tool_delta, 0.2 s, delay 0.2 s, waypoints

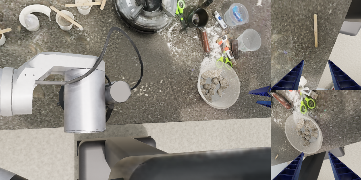R 569 599 65, -33 93 19, 80 38 -46, 62. L -9 636 36, 0 100 0, 28 0 -96, 62. Camera 734, 24 96 12, 97 -24 0

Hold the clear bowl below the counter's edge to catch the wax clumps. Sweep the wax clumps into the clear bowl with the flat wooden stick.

done
